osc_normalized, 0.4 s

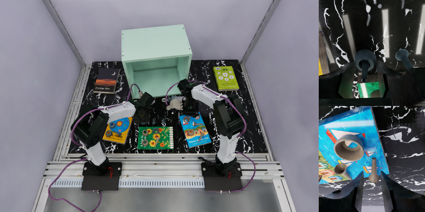R 304 -190 49, -2 0 -100, 100 -5 -2, 27. L 275 111 20, 36 -3 -93, -10 -100 0, 37. Camera -170 -14 957, 51 3 -86, 1 -100 -2

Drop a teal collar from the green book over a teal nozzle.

[0.000, 0.000, -0.051, 0.000, 0.000, 0.000, 0.38, 0.000, 0.000, 0.000, 0.000, 0.000, 0.000, 0.45]
